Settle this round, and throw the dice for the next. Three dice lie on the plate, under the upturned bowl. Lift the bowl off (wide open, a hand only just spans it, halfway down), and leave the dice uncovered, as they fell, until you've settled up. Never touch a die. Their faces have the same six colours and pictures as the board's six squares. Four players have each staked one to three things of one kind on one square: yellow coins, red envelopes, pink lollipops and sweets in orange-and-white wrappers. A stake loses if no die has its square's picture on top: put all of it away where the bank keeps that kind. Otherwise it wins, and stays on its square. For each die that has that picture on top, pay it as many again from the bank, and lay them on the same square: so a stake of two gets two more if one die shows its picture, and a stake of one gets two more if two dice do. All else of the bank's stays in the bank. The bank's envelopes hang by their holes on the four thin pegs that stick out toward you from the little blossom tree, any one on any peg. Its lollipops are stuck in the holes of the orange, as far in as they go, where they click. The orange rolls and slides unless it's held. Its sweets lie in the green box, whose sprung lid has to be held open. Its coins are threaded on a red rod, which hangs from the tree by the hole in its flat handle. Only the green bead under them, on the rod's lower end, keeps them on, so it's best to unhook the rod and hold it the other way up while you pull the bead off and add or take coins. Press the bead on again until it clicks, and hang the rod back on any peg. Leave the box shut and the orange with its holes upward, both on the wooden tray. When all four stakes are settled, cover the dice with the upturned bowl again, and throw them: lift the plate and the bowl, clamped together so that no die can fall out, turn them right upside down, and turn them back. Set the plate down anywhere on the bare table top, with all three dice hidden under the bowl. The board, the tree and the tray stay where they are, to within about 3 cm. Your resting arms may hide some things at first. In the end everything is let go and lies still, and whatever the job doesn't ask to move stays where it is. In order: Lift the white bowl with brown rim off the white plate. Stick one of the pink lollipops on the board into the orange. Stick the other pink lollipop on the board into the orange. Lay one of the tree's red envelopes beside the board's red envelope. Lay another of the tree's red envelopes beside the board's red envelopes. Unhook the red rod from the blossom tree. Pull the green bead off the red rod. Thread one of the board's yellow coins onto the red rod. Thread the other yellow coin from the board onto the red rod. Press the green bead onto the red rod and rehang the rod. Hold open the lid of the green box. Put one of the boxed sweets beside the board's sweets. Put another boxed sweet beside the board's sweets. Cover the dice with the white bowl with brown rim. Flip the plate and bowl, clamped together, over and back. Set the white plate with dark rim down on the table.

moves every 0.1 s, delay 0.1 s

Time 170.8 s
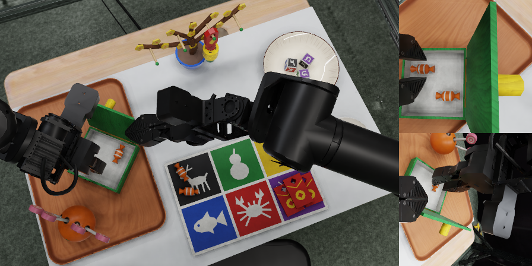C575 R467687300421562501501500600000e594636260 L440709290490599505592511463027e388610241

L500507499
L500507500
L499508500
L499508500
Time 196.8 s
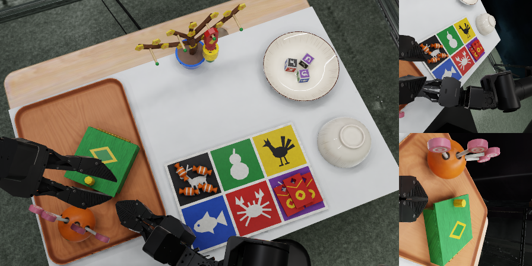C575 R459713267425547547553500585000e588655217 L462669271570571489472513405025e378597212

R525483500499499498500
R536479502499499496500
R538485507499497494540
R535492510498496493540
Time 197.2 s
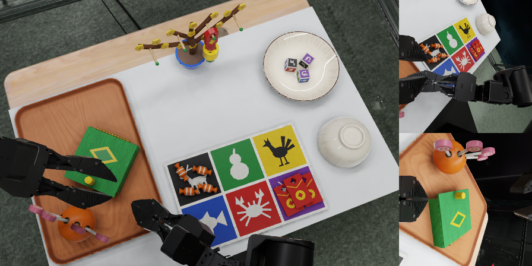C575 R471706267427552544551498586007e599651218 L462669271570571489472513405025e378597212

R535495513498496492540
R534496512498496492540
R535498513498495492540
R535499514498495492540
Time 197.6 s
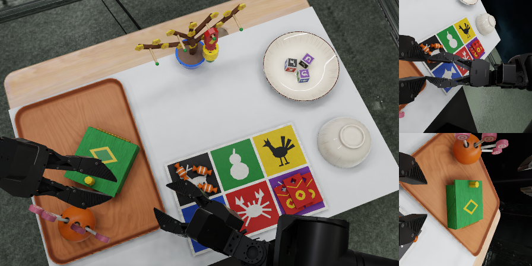C575 R486706271431562537544495590063e610645223 L462669271570571489472513405025e378597212

R522498511499498495540e512491505
R521497510499498495531e510492504
R529500508497496493519
R536500513498495491508
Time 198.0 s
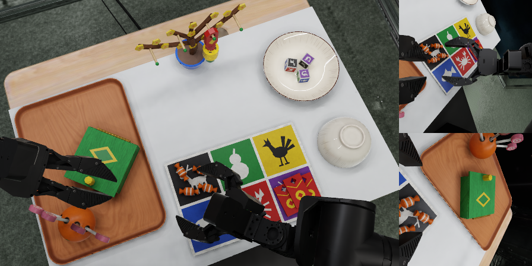C575 R497706274436569532539494592105e616640226 L462669271570571489472513405025e378597212

R522498511499497494500
R521497510499497495500
R528499508498496493500
R536499514498496491500
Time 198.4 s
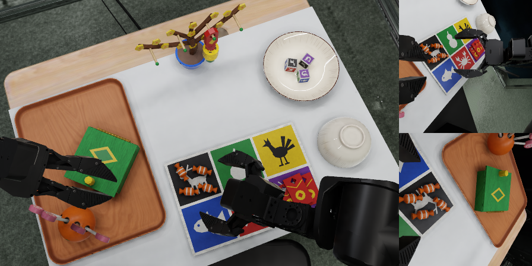C575 R508706278442577527533492594107e621634231 L462669271570571489472513405025e378597212

R521498509498497495500
R522498511499497495500
R529500508498496493500
R536499513498496491500
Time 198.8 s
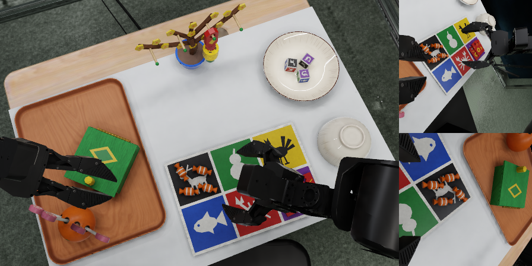C575 R519707282448583522526491596107e625628234 L462669271570571489472513405025e378597212

R521498509499497494500
R521498510499497495500
R528500508497495493500
R538500516499496490500
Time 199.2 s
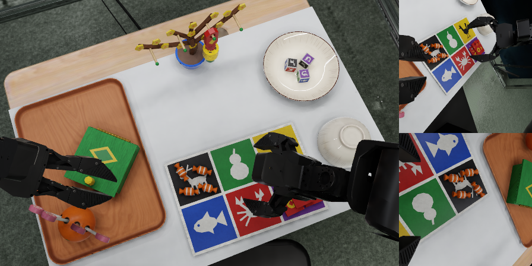C575 R530707285455588516519493598107e628622237 L462669271570571489472513405025e378597212

R524499511500498494500
R523499510499497494500
R531500510498496492500
R538499516499496491500e506488503
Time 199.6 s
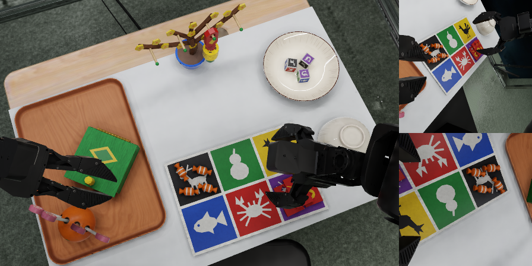C575 R541707289464592512513493599107e630617240 L462669271570571489472513405025e378597212

R524500510499497494500
R523500510499498494500
R530500510498496492500
R538500514499496491500
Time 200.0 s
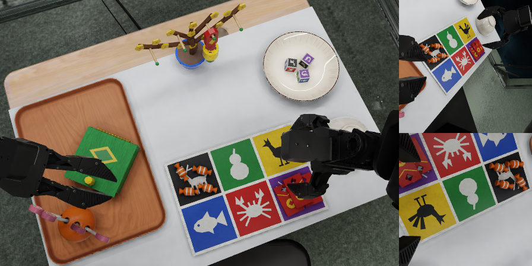C575 R552707292473596507506494600107e632614241 L462669271570571489472513405025e378597212

R523499510500498494500
R524500510499498494500
R530500510498496492500
R538500514499496491500
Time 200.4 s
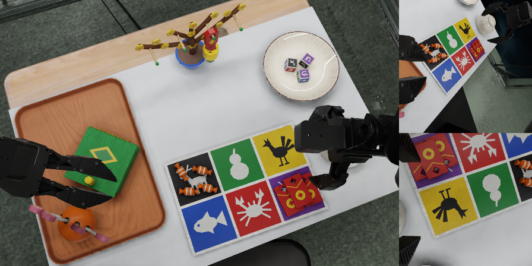C575 R564707296483598504501496600107e633610242 L462669271570571489472513405025e378597212

R522499509499497495500
R521499508499498495500
R522500508499497494500
R523500509499498494500
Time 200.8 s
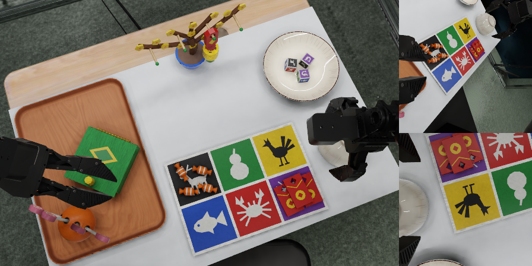C575 R573707299491600502495497600107e634607243 L462669271570571489472513405025e378597212

R518499507499498496500
R515499507499499497500
R512500506500499497500
R509499505500499497500
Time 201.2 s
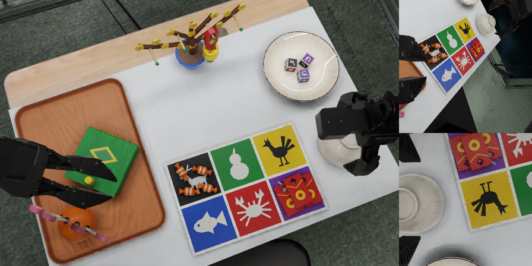C575 R579707301496600501492499600107e634606244 L462669271570571489472513405025e378597212

R508499503
R507499505500500498500
R508500504
R508500504500499498500
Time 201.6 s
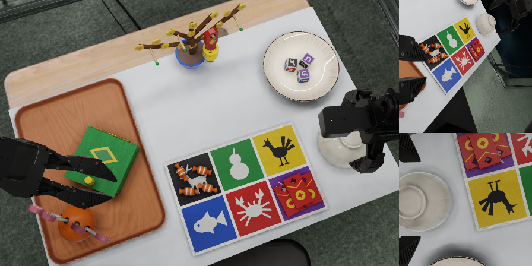C575 R582707302499600500491500600107e634605244 L462669271570571489472513405025e378597212

R507499503
R504499502
R502499502
R501499502
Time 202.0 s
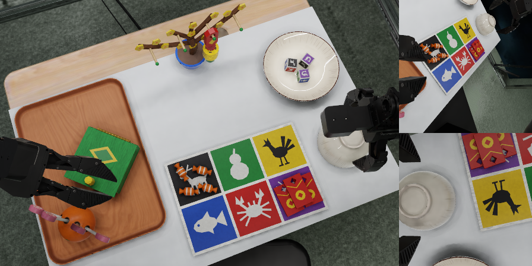C575 R583707302500600500490500600107e634605244 L462669271570571489472513405025e378597212

R501499502
R501499502
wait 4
R500505500
R500509500
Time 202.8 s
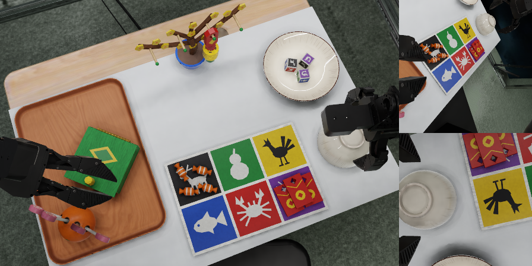C575 R584707303500600501491499600107e634606244 L462669271570571489472513405025e378597212

R500515499
R500517498
R500515498
R500512498
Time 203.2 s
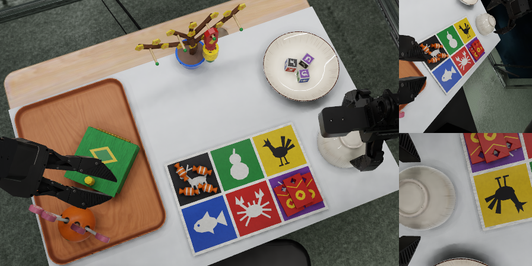C575 R584713303500600501491500600107e633607245 L462669271570571489472513405025e378597212

R499510498
R499510498
R499509498
R500506498
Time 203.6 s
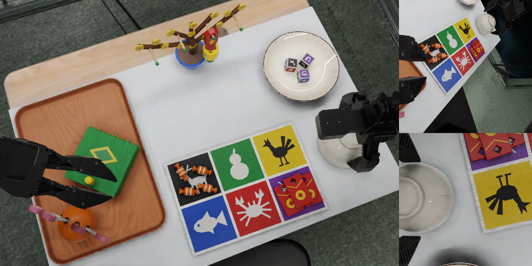C575 R584716303500600501491499600107e632609245 L462669271570571489472513405025e378597212

R500506498
R500507498
R500506498
R500503498
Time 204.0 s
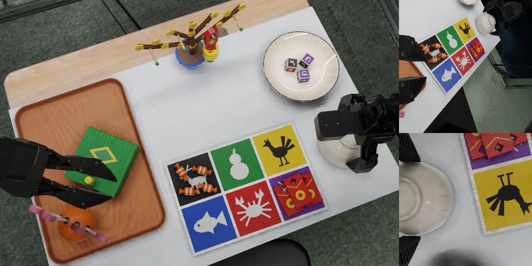C575 R584718303500600500491500600108e632610246 L462669271570571489472513405025e378597212

R499501499499500500460
R499501499499500500460
R499501499500500500460
R500502498
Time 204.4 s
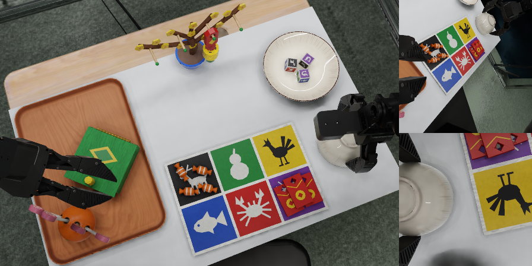C575 R584718303500600500491500600107e631610246 L462669271570571489472513405025e378597212

R500502498
R500501497
R500501497
R500501498
R500501498
R500501498
R500501498
R500501498
R500501498
R500501498
R500501498
R500501498
R500501498
R500501498
R500496498
R500491498
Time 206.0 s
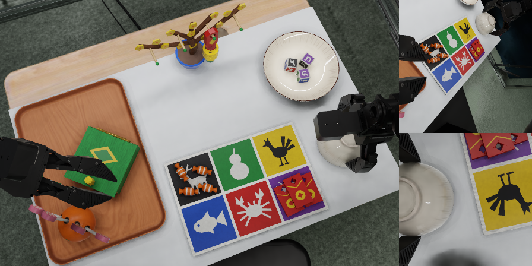C575 R584718303500600500491500600107e632609245 L462669271570571489472513405025e378597212

R500479501
R499468506
R495468517
R491473525
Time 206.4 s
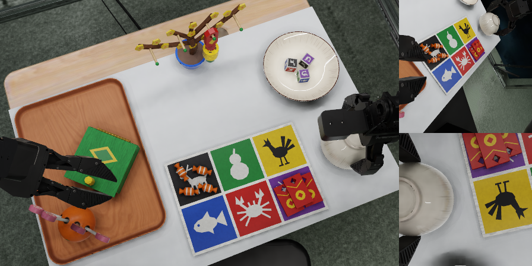C575 R584710302501600498491502600107e632607246 L462669271570571489472513405025e378597212

R487483534
R486491541
R486494539
R485494538
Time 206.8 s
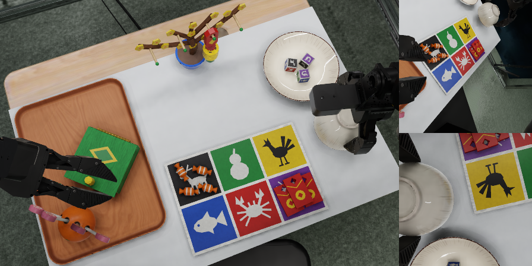C575 R579707312500600498491502600107e628608252 L462669271570571489472513405025e378597212

R485495539
R485495539
R486495539
R485495539
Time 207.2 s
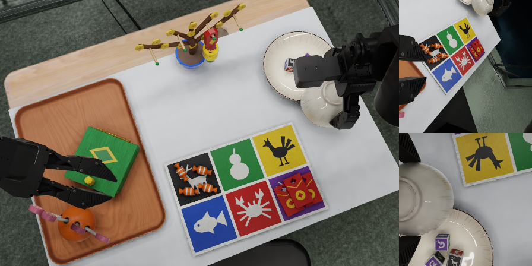C575 R571707327500600499491501600107e618611262 L462669271570571489472513405025e378597212

R485494539
R485495539
R487496537
R488496532e474504516
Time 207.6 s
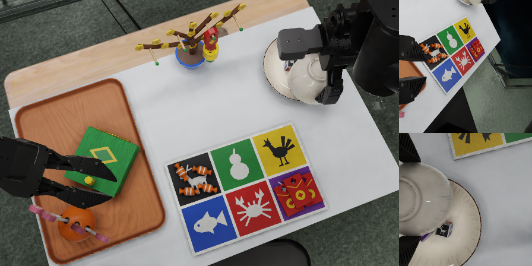C575 R565707340500600499490501600107e608613269 L462669271570571489472513405025e378597212

R493496521e483503509
R494502515
R497508512
R496508512
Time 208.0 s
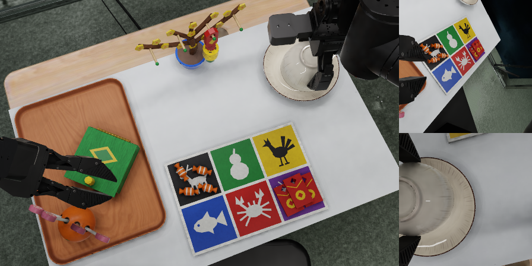C575 R562709346500600500490501600107e601614273 L462669271570571489472513405025e378597212

R497504508
R498504505
R499504504
R500505503
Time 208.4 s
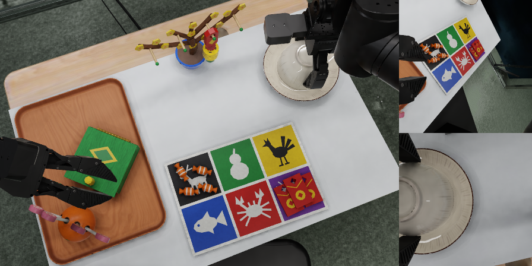C575 R562712347500600499491501600107e598616274 L462669271570571489472513405025e378597212

R499504503
R499503503
R499502503
R499502503
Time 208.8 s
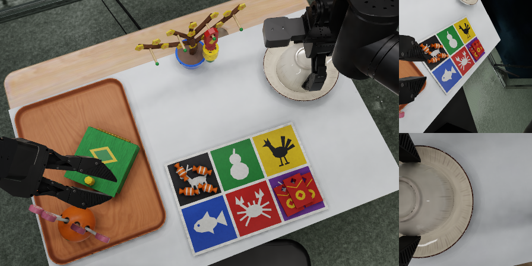C575 R562714348500600500490500600107e597617274 L462669271570571489472513405025e378597212

R500501502
hold
hold
hold
R500500501500500500514
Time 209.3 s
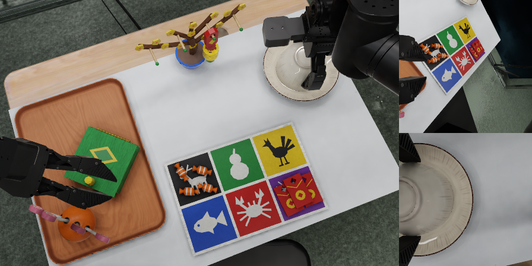C575 R562714348500600500491500600107e596617274 L462669271570571489472513405025e378597212

hold
hold
hold
hold
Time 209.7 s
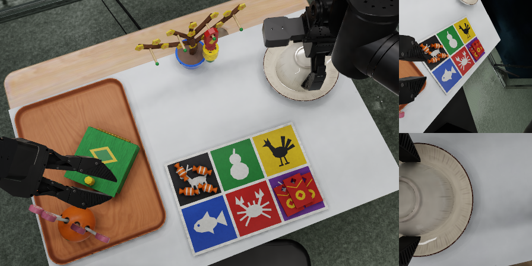C575 R562715348500600500490500600108e597617274 L462669271570571489472513405025e378597212

R500492501
R500485501
R501471501502499501500
R502462501503498502500
R506465499507495503500
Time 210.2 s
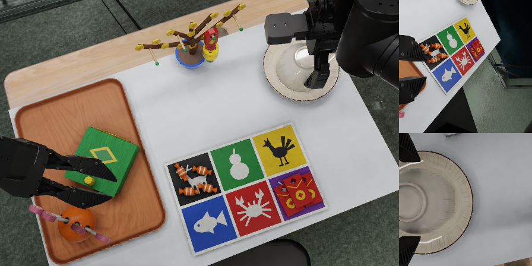C575 R562706347499600501489499599108e603614272 L462669271570571489472513405025e378597212

R508472495511492505500
R512483489512490505500
R513489487513490505500
R514495486513490506460
